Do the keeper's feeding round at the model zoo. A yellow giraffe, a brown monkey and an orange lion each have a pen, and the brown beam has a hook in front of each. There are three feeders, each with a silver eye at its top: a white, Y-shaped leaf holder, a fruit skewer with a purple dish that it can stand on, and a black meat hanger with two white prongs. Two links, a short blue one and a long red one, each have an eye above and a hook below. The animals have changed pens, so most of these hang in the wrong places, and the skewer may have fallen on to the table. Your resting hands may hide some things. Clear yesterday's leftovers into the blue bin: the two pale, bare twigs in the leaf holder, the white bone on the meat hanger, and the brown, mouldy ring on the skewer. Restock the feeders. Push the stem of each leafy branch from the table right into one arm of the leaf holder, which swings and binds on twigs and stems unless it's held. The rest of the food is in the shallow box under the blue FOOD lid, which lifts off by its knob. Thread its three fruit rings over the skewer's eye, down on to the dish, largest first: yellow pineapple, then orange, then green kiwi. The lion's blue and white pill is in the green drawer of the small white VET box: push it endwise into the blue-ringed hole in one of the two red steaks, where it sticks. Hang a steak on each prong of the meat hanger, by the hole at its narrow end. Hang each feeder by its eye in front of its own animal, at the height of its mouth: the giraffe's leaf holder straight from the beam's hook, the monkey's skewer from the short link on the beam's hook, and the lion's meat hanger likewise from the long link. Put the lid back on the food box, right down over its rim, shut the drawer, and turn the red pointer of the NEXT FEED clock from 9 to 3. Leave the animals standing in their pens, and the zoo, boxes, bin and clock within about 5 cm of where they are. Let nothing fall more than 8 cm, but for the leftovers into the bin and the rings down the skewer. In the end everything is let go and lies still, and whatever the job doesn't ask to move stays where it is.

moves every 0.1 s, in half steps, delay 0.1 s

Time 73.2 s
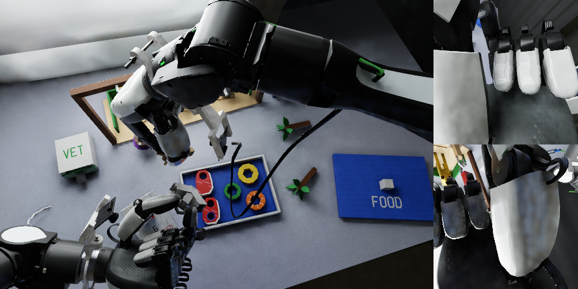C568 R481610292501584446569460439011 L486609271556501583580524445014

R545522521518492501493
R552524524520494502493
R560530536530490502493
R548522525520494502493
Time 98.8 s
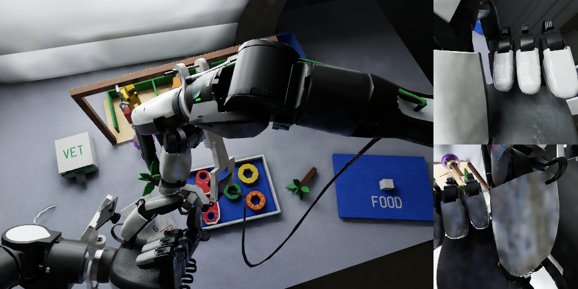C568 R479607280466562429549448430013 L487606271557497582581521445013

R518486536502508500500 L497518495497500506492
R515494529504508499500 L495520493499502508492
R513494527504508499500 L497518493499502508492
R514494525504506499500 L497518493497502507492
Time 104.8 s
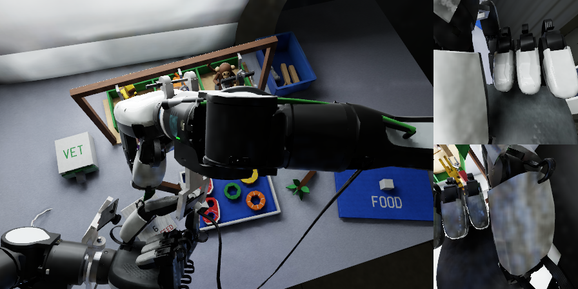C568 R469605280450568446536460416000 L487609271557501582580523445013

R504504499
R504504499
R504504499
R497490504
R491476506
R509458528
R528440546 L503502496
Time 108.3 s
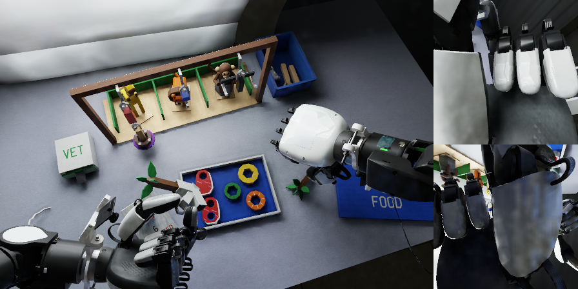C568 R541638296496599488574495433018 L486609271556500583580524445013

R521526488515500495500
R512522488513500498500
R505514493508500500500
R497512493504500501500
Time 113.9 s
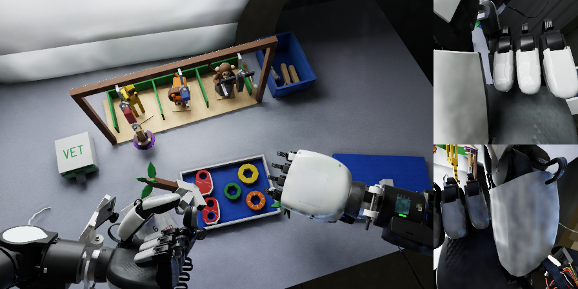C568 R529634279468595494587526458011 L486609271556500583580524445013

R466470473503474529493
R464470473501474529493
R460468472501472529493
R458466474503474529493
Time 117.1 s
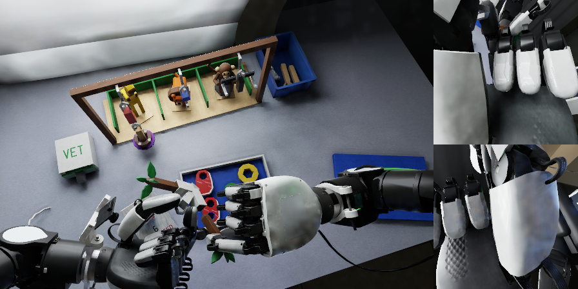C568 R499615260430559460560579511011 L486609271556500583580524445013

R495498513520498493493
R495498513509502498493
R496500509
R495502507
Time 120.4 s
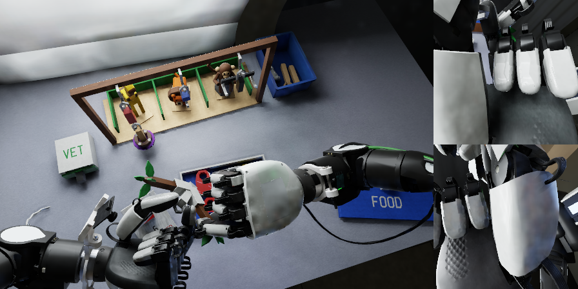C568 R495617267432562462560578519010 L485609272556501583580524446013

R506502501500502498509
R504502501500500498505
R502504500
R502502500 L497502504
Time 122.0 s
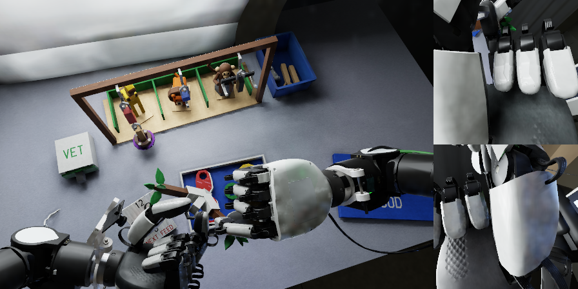C568 R503611264429562466562578512010 L491605267561496579578517440013

R521498463492500499493 L469522523501488514492
R507506465496498501493 L464522532501484516492
R499510459 L461522535501484516492
R498512457494494501493 L461520535501484514492
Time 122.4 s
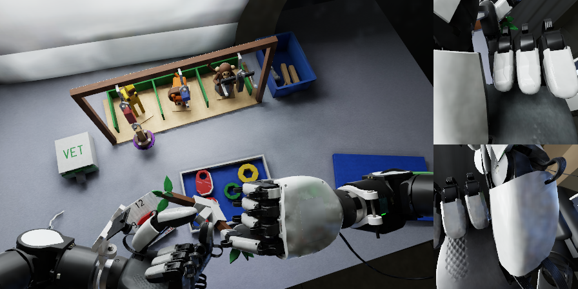C568 R504612261428562468563577508010 L491607267561498579578519440013

R490510466 L478506520502492509492
R487508473 L505496497
R487506473 L509498494
R488504475 L505500497
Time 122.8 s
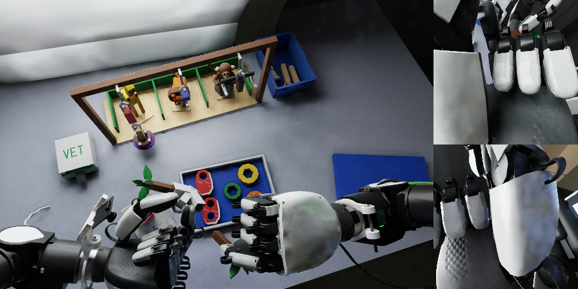C568 R504615256429562466563577509010 L485609271556501583580525446013

R488502477
R488502477
R490502480
R493500482
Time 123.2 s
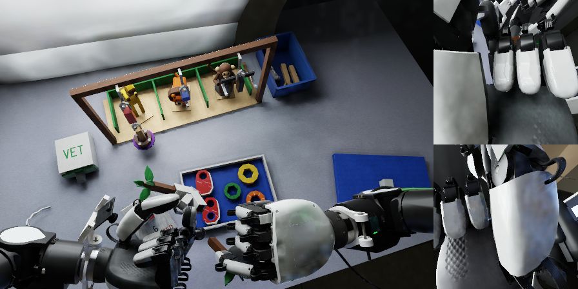C568 R502616255429562466563577509010 L486609271556501583580525446013

R496498487
R498496489
R498496489
R498496489
R498496489
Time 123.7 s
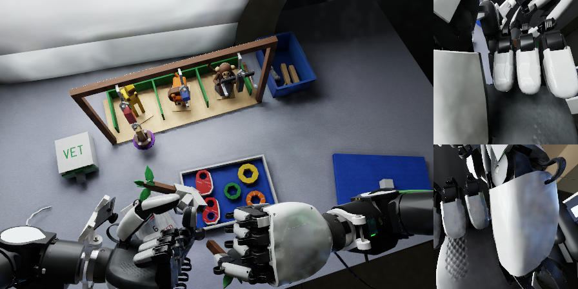C568 R502616254429562466563577509010 L486609271556501583580525446013

R497496493
R499498496
hold
hold
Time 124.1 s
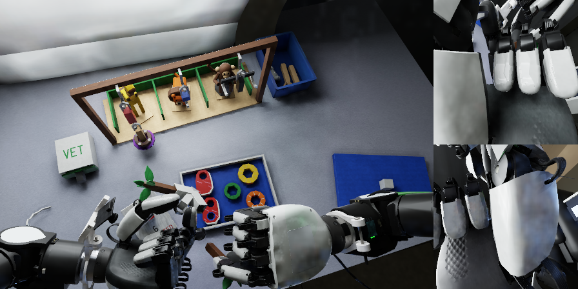C568 R502616253429561465563577508010 L486609271556501583580525446013

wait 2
R501480525512508500494
R501462551524514502494
R499468549518512501494
R497486536508508500494
R496500522504504499494
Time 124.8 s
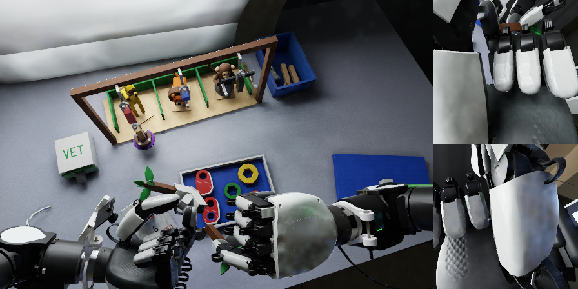C568 R501611260426563476562577511010 L486609271556501583580525446013

R495504517
R492504519
R492504519504502499494
R495504513
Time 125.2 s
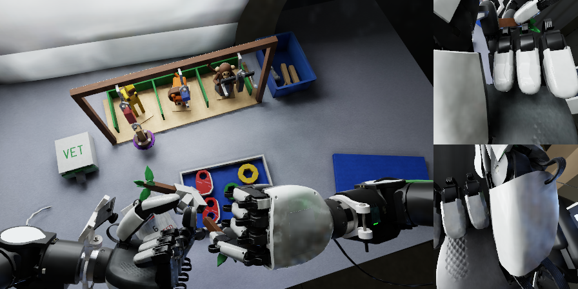C568 R500612262426563476562577511010 L486609271556501583580525446013

R499502508
R499502506
R499500506
R501500504
R501500504
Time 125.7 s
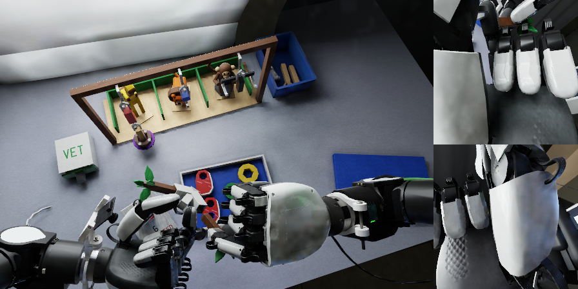C568 R500612262426563477563577512010 L486609271556501583580525446013

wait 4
R497504504
R494506509
R497506507
R495504505
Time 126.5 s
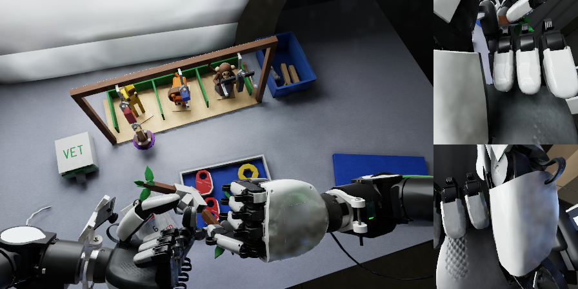C568 R499612264426564478563577512010 L486609271556501583580525446013

R495504503
R493504505
R493504507
R493504507
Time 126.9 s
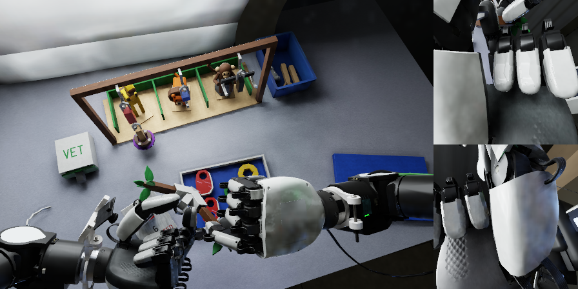C568 R498613265426564478563577512010 L486609271556501583580525446013

R493504507
R493506507
R492506509
R495504507
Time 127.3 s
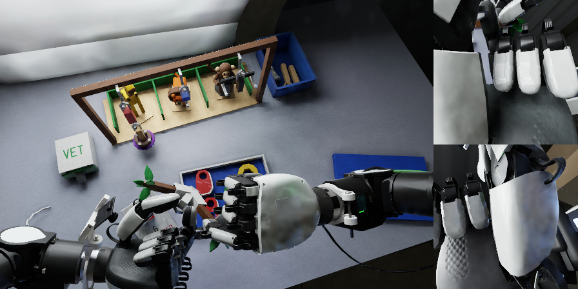C568 R497614266426564477563577513010 L485609272555501583580525446013

R497502504
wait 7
R500500500
hold
hold
hold
R505498497
R508498491
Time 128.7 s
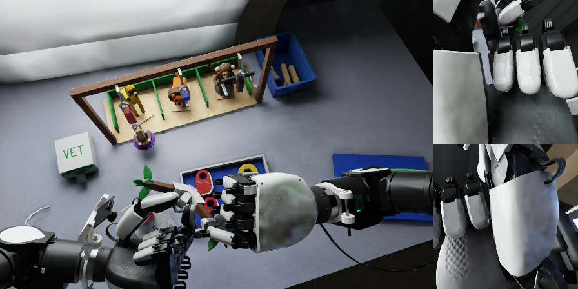C568 R497614266426564477562577513010 L485609272555501583580525446013

R508498491
R508496491
R510496490500498500494 L497502504
R510496492 L497504506
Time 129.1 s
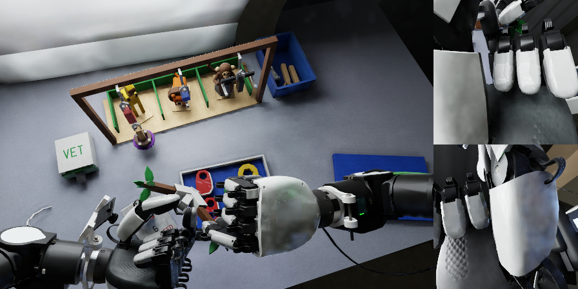C568 R498613265426564477562577512010 L486609271557501582580524445013

R507498493 L497504506
R505498493 L497504507
R503498493 L495504507
R503498494 L495502505
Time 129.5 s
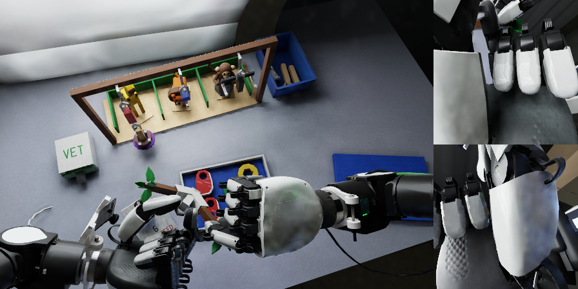C568 R498614265426564478563577513010 L486609271557500582580524445013

R503498493 L497502504
R503498494
R501498496
R501498496
hold
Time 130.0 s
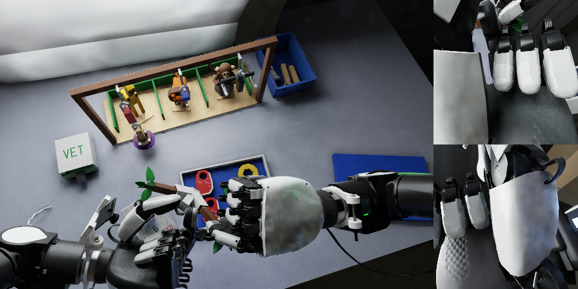C568 R499614265426564478563577513010 L486609271556501583580524445013

hold
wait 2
R495502503
R493504507
R490504510
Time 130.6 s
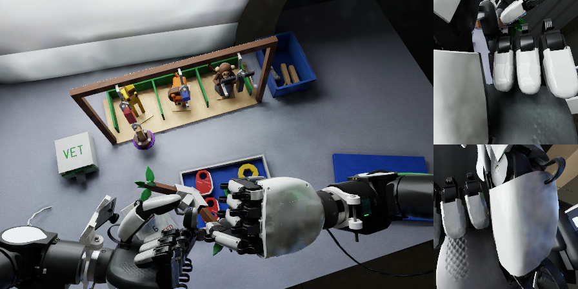C568 R499614265427564477563577512010 L486609271556501583580524445013

R490506512
R490506512
R492506513
R494504509
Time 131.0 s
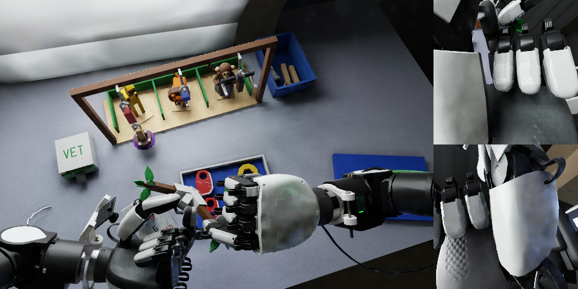C568 R497614266426563476562577513010 L486609272556501583580525446013

R497504507
R497502506
R497502506
R497502507
R497502507
R499502506
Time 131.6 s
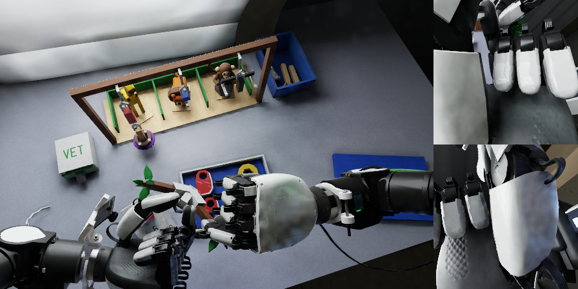C568 R497614266426563476562577513010 L485609272555501583580525446013

R499502504
R499502504
R499502504
R500500500
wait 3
R505498495
R507494493
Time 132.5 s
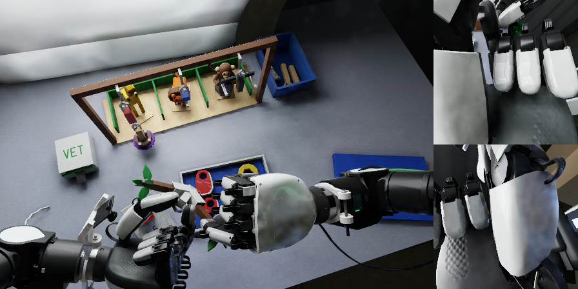C568 R497615266426564477562577513010 L485609272555501583580525446013

R510494492
R512492492
R512492490
R510492492 L497504504
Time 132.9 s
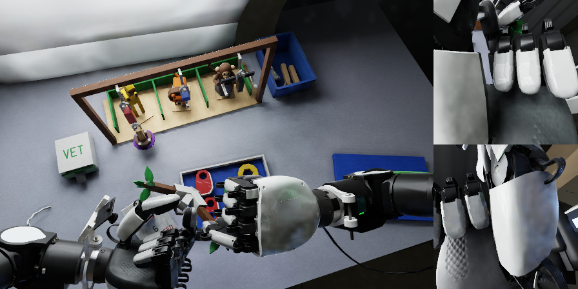C568 R498614265427564478563577513010 L486609271557501582580524445013

R506494491 L497504506
R503494493 L497504506
R501496492 L497502506
R501496492 L497502504
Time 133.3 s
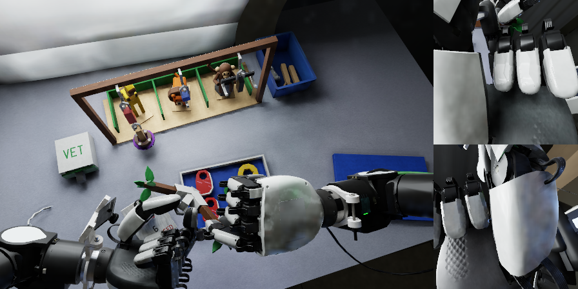C568 R499614266427564478563576513010 L486609271556501583580525445012

R502496490
R501498492
R501498496
hold
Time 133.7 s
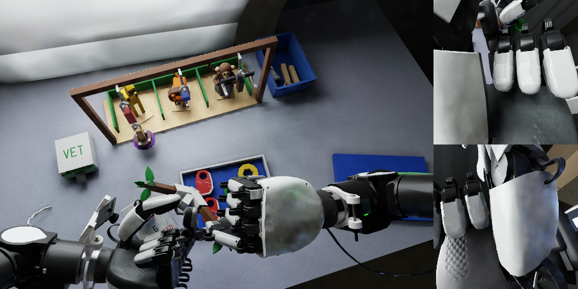C568 R499613265426564478563577513010 L486609271556501583580525445012

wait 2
R500502498
R498506498
R498508498
R498508500
R498504500
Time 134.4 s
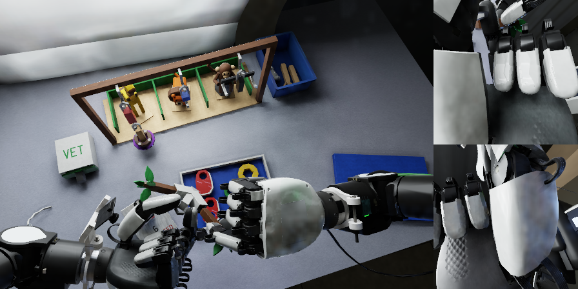C568 R499614264426564477563577513010 L486609271556501583580525445012

hold
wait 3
R497504504
R495504507
R494504509
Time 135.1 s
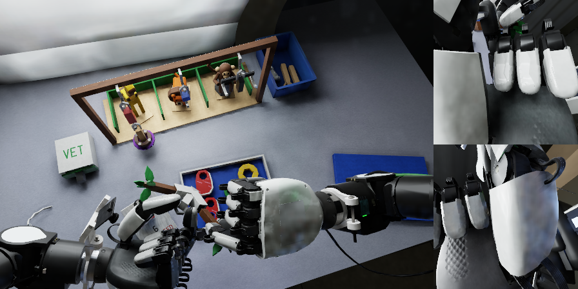C568 R499615265427564477563577513010 L486609271556501583580525445012

R494504509
R492504509
R493502507
R493502507
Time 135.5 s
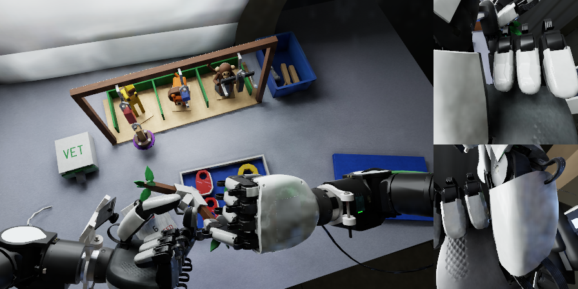C568 R498616266426564477563577512010 L486609271556501583580525445012

R494502509
R495502505
hold
hold
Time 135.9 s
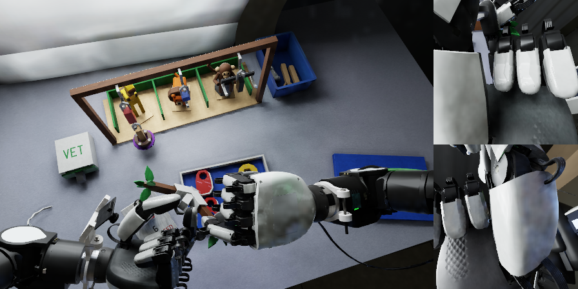C568 R497616267426564477563577512010 L486609271556501583580525445012

hold
R497502507
R494506511
R494506509
R494504509
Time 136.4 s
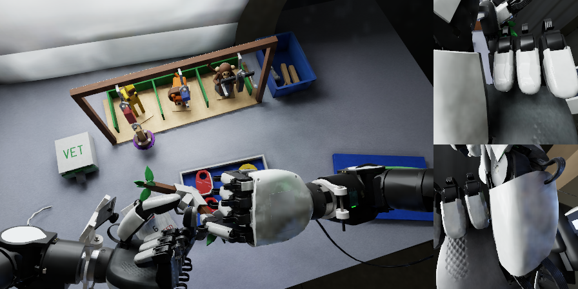C568 R496617268426564477563577513010 L486609271556501583580525445012

R494504509
R494506511
R493506513
R496504509
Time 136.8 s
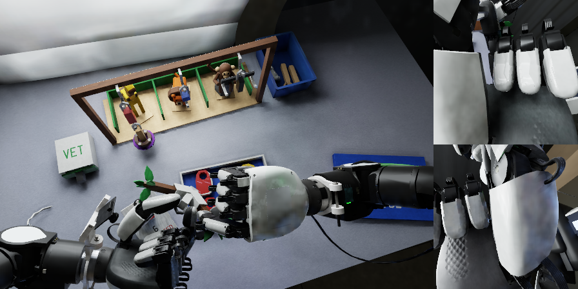C568 R495617270426563477562577513010 L486609271556501583580525446012

R499504506
R499502504
R500502502
R500502502
R499502504
R500502502
R500502502
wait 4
R504502501500500500514
R506504499500500500514
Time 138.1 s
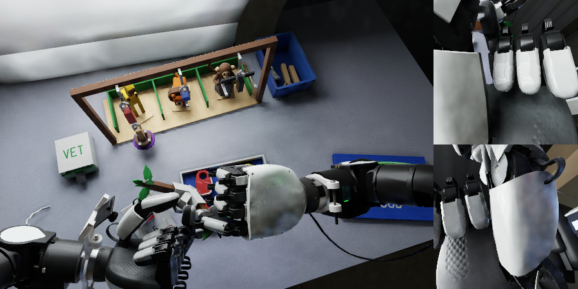C568 R495617270426563477562577513010 L485609272556501583580525446012

R506502499500500500510
R504500499500498500507
R502500498500498500505
R502500498500498502505
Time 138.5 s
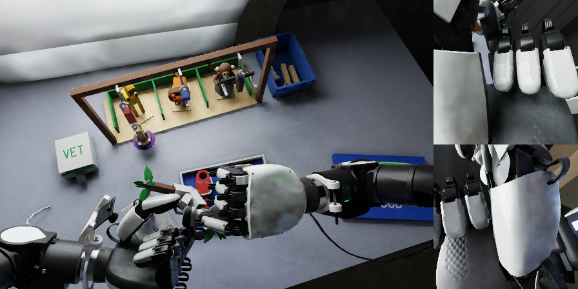C568 R495618270426564477562577513014 L486609271556501583580525445012

hold
hold
hold
hold
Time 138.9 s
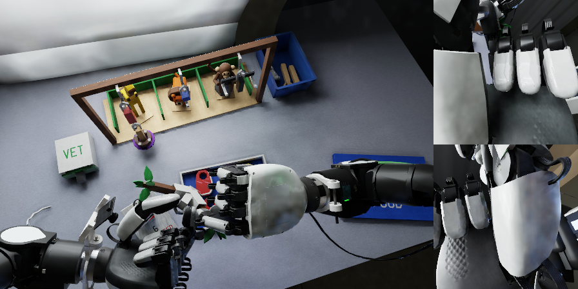C568 R495618270426563477562577513014 L486609271556501583580525445012

R500494498
R500490500
R510480514
R522472526
R537458543
R547450554
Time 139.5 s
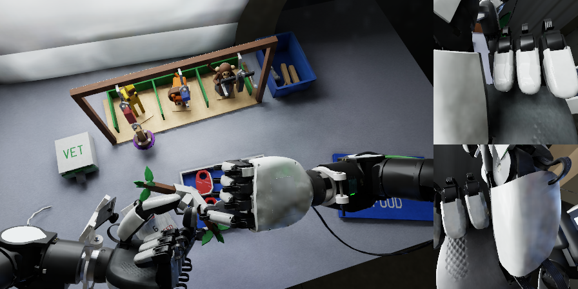C568 R499614273427563474563577512015 L486609271556501583580525445012

R533464541506504501500
R514482523506504501500
R502492502
R496494497
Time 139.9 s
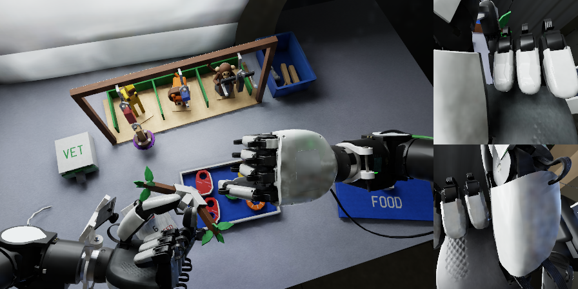C568 R503610279426564478563577513015 L486609271556501583580525445012

R496496497
R499496496
R499496496
hold
L473504501493488497492
L447508502483474495492
R482504511510502492505 L431512501478468496492
R463510522520504481505 L426508504478466496492
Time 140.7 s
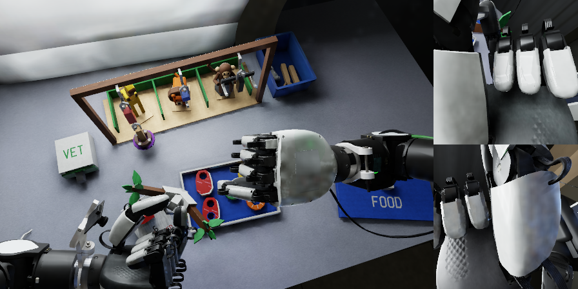C568 R502610280428566479564575515015 L478611271545507589587518455012

R472504519515504486505 L452502505488478498492
R468500520516504489506 L452502505489480496492
R457506524524506482506 L438504505483472495492
R466504518517504487506 L453504501488480498492
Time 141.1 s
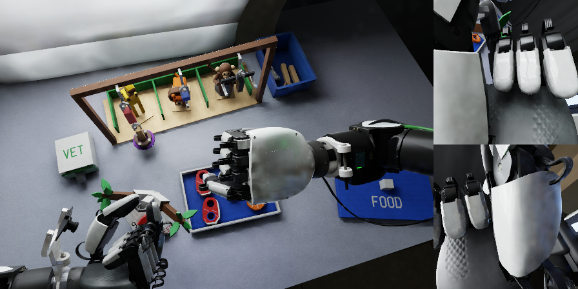C568 R496612284436577492574564522016 L467613272528517594595511470012

R464500516519504487507 L453502503488480498492
R459506525526506480506 L440504505483472495492
R470502519517506487505 L455504502488480498492
R464498518516506489507 L453502503488480498492
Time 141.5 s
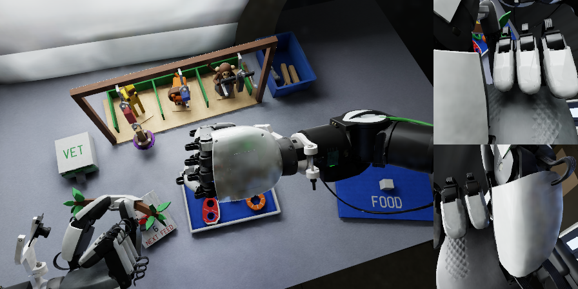C568 R491614288444583503580553527018 L458614273516524596598508482012

R459506523524506482507 L440506503485472495492
R468502518519506487506 L455504502488480498492
R463500511518504489507 L455502504488478498492
R456506516524506482506 L440504505485472495492
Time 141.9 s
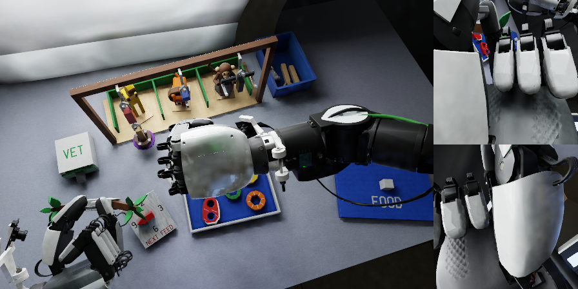C568 R484615292454587518586540531021 L448615274500534594600504498012

R467504514517506487505 L455502504488480498492
R462502509518506489506 L453500503490480498492
R457508512525508484506 L440504503484472497493
R470506511518506489505 L455504504488480498493
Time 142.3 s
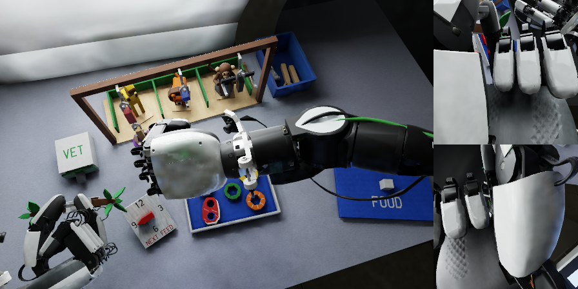C568 R479617297466588534592524530023 L437617274485545588599502516012

R463506503518504491505 L454500506490480500493
R457514510525508486500 L440506505484474497493
R468510508520506492500 L453502503490480500493
R464514506521506494500 L455500504490480500493
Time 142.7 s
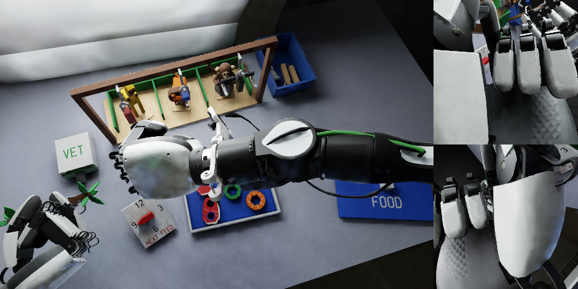C568 R473618299473585546595514529024 L429618275474552582596503529012

R465528514526512491500 L446506504484476497493
R462538519532516492500 L458502504490482500493
R458544508532514494500 L483496503499494504493
R470530498520506500500
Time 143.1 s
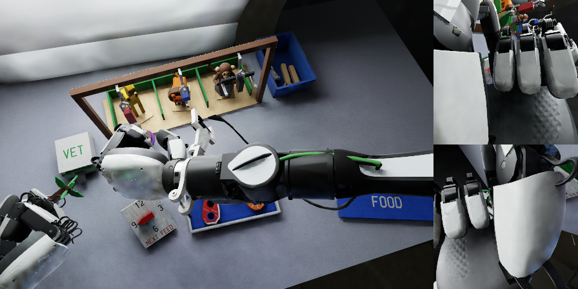C568 R467623303484574566598502521024 L421619276464557574591504541012

R473528501522502502500
R480532507522506502500
R486534512520510502500
R491528504512506500500
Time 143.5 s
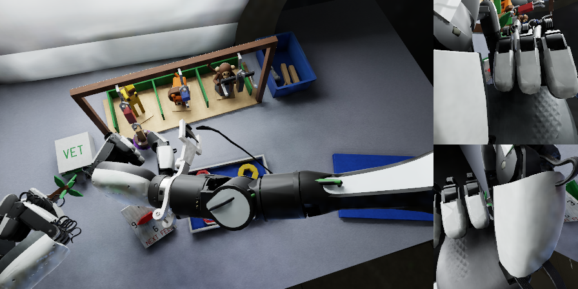C568 R463627305485562577598501518024 L421619276465557574591505540012

R488524500510502500500
R491520504510504500500
R495522507510504500500
R495520505510504502500
